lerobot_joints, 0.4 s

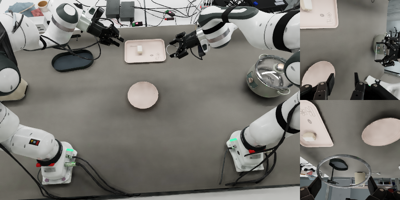R joints 16 4 10 -128 75 139 65, 494 -133 280, 9 78 -62, -100 9 -3, 86. L joints -15 8 -5 -114 -58 119 16, 519 146 337, -11 -76 -64, -4 -64 77, 42. Camera -202 19 1081, 44 -2 -90, -6 -100 -1
{"right_j1.pos": 16.4, "right_j2.pos": 4.1, "right_j3.pos": 10.2, "right_j4.pos": -128.1, "right_j5.pos": 75.0, "right_j6.pos": 138.8, "right_j7.pos": 64.9, "right_grip.pos": 97, "left_j1.pos": -15.3, "left_j2.pos": 7.8, "left_j3.pos": -5.4, "left_j4.pos": -113.7, "left_j5.pos": -57.9, "left_j6.pos": 118.9, "left_j7.pos": 15.8, "left_grip.pos": 47}

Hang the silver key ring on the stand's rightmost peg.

{"right_j1.pos": 21.4, "right_j2.pos": 16.5, "right_j3.pos": 15.0, "right_j4.pos": -113.7, "right_j5.pos": 84.0, "right_j6.pos": 144.9, "right_j7.pos": 64.9, "right_grip.pos": 76, "left_j1.pos": -16.6, "left_j2.pos": 14.6, "left_j3.pos": -8.4, "left_j4.pos": -109.9, "left_j5.pos": -68.2, "left_j6.pos": 122.0, "left_j7.pos": 23.1, "left_grip.pos": 42}
